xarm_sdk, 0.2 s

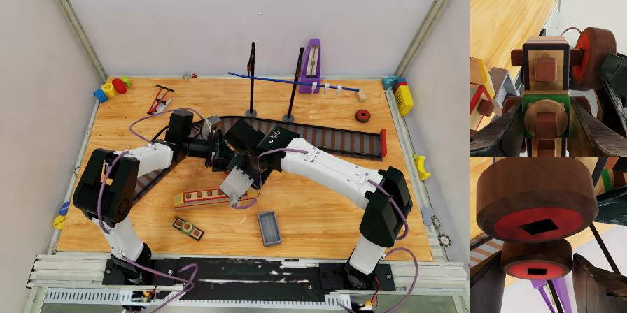R 285 -21 166, 34 18 -92, 51 79 34, 51. L 287 34 138, 4 -96 -28, 2 -28 96, 31. Camera -178 10 953, 51 3 -86, 2 -100 -2
right.set_servo_cartesian([285.1, -21.5, 166.3, 159.8, 10.2, 143.7])
right.set_gripper_position(498)
left.set_servo_cartesian([286.6, 33.9, 138.0, 106.3, 0.7, 2.4])
left.set_gripper_position(304)

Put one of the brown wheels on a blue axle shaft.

right.set_servo_cartesian([286.7, -18.9, 168.1, 161.4, 8.2, 144.8])
right.set_gripper_position(380)
left.set_servo_cartesian([282.9, 32.7, 141.0, 105.3, 0.3, 1.0])
left.set_gripper_position(180)
